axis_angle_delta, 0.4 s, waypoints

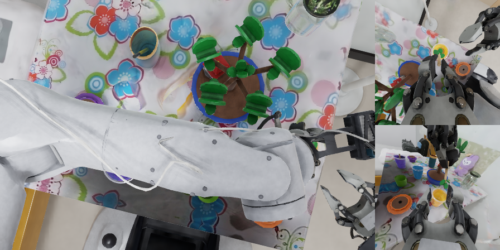R 287 -229 166, 48 87 -5, 84 -45 29, 38. L 338 -160 202, 26 -47 -84, -90 -43 -4, 8. Camera 281 65 849, 6 0 -100, 24 -97 2

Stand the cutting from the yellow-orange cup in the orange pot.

right position: -0.9 6.3 6.6; rotation: 0.07 -0.49 0.87 25.9; gripper: 2.7
left position: -2.2 4.2 1.6; rotation: -0.84 -0.42 -0.33 25.6; gripper: 0.2
